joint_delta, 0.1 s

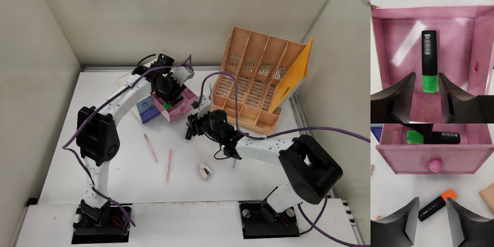R joints 37 91 40 31 0 0, 349 -35 121, 74 58 -34, 61 -79 0, 40. L joints -29 121 111 -46 7 24, 452 52 144, 42 -38 -82, -79 -60 -12, 37. Camera -109 11 856, 52 -2 -86, -2 -100 1

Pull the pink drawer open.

R500506500499505500500 L499512496506497502505
